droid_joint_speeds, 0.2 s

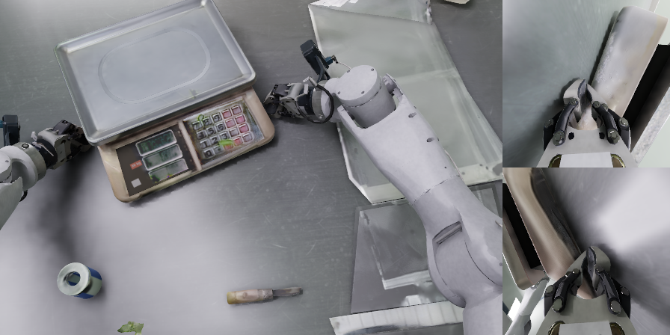R joints -21 -70 21 -40 36 22 43, 673 -77 12, 46 63 -62, -27 -56 -78, 0. L joints 170 64 -100 -59 -135 -17 -29, 648 312 13, 68 -42 -60, 50 -33 80, 0. Camera 198 15 798, 38 -5 -92, -12 -99 0

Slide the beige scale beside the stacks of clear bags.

[0.06, -0.02, 0.00, 0.03, 0.00, 0.07, 0.07, 1.00, -0.12, 0.05, 0.13, -0.05, -0.14, 0.07, -0.08, 1.00]
